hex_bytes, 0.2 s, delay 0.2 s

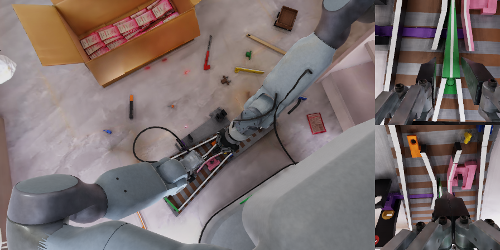R 101 1019 154, -40 87 -29, 60 0 -80, 0. L 11 1046 97, 20 97 16, 63 0 -77, 29. Camera 1089, 0 97 25, 100 0 0

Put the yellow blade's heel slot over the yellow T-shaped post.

800800800800800800FFF8048007EB800800800B7E
